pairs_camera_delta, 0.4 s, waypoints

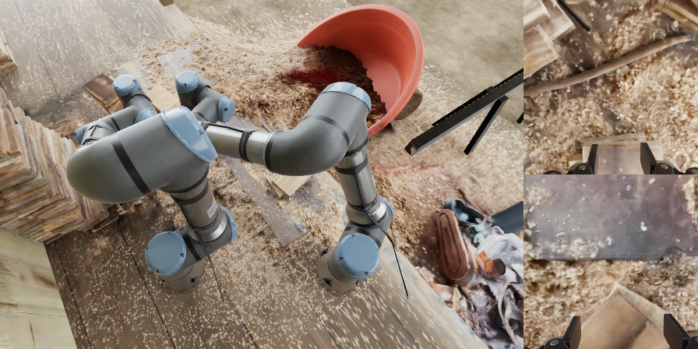R -240 -128 1106, -5 50 87, 56 74 -39, 77. L -400 -115 1099, 2 49 87, 19 -86 48, 43. Camera 984, 2 -48 -88

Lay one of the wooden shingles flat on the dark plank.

R: position x=-1 y=+16 z=+27 rotation rx=+0.0 ry=-0.3 rz=-0.7 grip=+1 | L: position x=-5 y=+14 z=+27 rotation rx=+0.2 ry=-0.5 rz=-0.2 grip=+1
